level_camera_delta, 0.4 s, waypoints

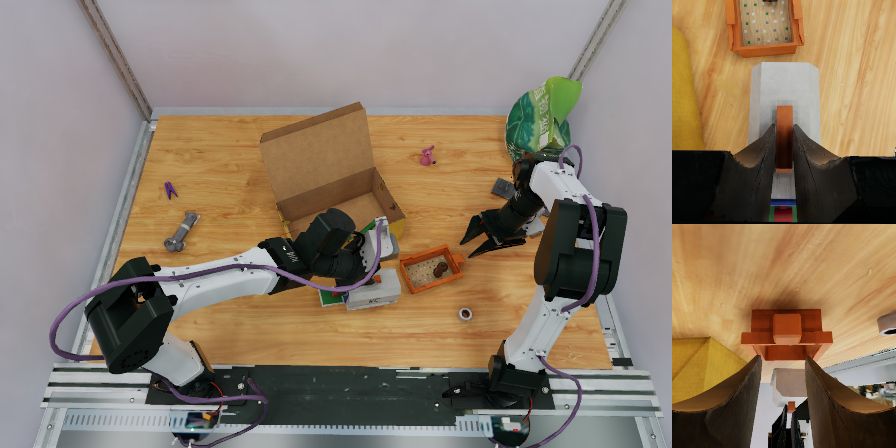R 289 889 451, -34 93 -14, 33 -2 -94, 37. L 60 844 360, 77 62 15, 22 -3 -98, 12. Camera 956, -1 87 50, 100 1 0

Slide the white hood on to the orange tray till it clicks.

R499505500500501507501 L522490519505486493488
